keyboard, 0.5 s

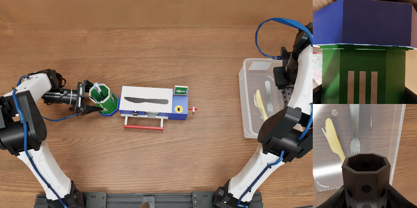R 439 693 317, 26 96 -10, 96 -26 -4, 37. L -222 788 313, 91 41 5, -6 1 100, 72. Camera 861, -1 94 35, 100 1 0

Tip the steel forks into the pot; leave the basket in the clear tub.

R> x37 L> r1 s1 x41
